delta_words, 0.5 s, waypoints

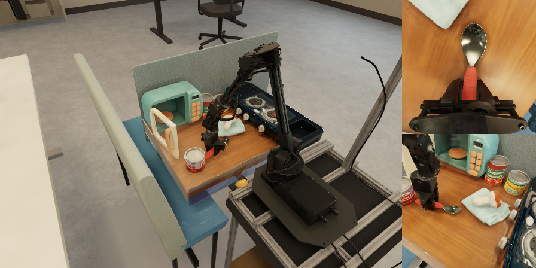R 45 650 655, 2 100 -1, 80 -2 -60, 20. Camera 664, 0 66 75, 100 0 0

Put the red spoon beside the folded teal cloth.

R left 42 up 18 away 44 tipaway 1 ccw 18 tipleft 2 close 20
